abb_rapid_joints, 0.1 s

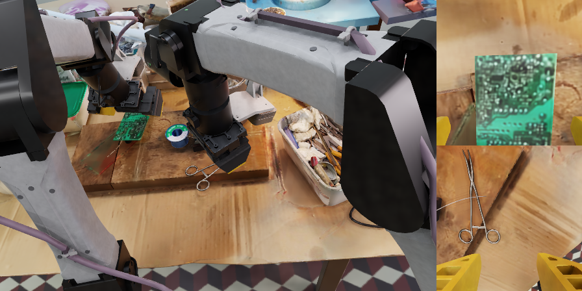R joints 56 126 117 -79 4 100, 254 126 132, 8 0 -100, -69 -72 -6, 43. L joints 21 106 73 -37 4 16, 387 367 79, 34 5 -94, 9 -100 -3, 93. Camera -83 -2 573, 61 24 -76, 22 -97 -12
T_ROB_R: MoveAbsJ [55.9,125.7,117.4,-79.2,4.5,100.2], vmax, fine, tool0;
T_ROB_R: g_MoveTo 43.2;
T_ROB_L: MoveAbsJ [21.0,105.7,72.5,-37.4,4.5,15.7], vmax, fine, tool0;
T_ROB_L: g_MoveTo 93.2;

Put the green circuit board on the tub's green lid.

T_ROB_R: g_MoveTo 44.4;
T_ROB_L: MoveAbsJ [21.2,108.9,71.4,-35.5,6.1,17.1], vmax, fine, tool0;
T_ROB_L: g_MoveTo 94.0;
